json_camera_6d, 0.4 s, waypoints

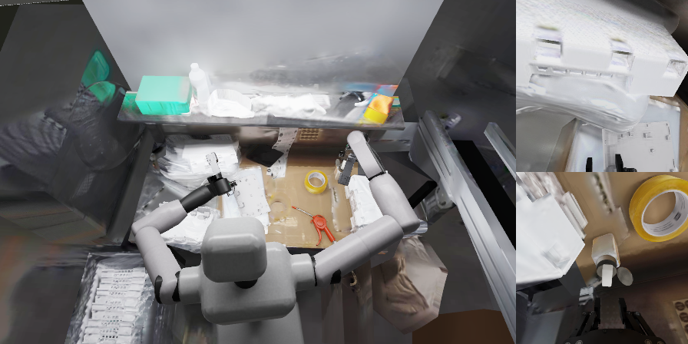R 403 -56 1343, 14 17 97, -93 -32 19, 24. L -137 73 1426, 7 11 99, 91 -41 -2, 32. Camera 1337, -2 -48 -88
{"right": {"position": [0.403, -0.056, 1.343], "rotation": [-0.348, 0.930, -0.115, -0.927, -0.323, 0.192], "gripper": 0.024}, "left": {"position": [-0.137, 0.073, 1.426], "rotation": [-0.405, -0.905, 0.128, 0.911, -0.411, -0.024], "gripper": 0.032}}

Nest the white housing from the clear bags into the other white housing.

{"right": {"position": [0.403, -0.056, 1.343], "rotation": [-0.346, 0.931, -0.112, -0.927, -0.322, 0.191], "gripper": 0.025}, "left": {"position": [-0.135, 0.076, 1.439], "rotation": [-0.400, -0.909, 0.121, 0.914, -0.405, -0.027], "gripper": 0.032}}
